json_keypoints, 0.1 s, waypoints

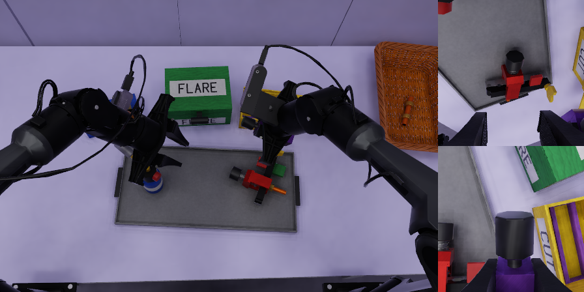R 336 -122 154, 28 27 -92, 93 -33 18, 22. L 270 46 185, -1 -57 -82, 93 -32 21, 35. Camera -4 -6 855, 39 -4 -92, -1 -100 4
{"right": {"points": [302.4, -154.5, 264.4, 316.4, -114.9, 150.0, 355.3, -128.8, 157.7]}, "left": {"points": [271.3, 113.7, 283.9, 295.6, 37.0, 190.7, 244.5, 54.5, 179.4]}}

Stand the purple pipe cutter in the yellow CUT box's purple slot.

{"right": {"points": [392.0, -152.0, 261.3, 398.1, -128.1, 143.4, 417.6, -132.3, 145.3]}, "left": {"points": [271.3, 114.9, 282.8, 296.9, 37.9, 190.0, 244.5, 55.4, 178.2]}}
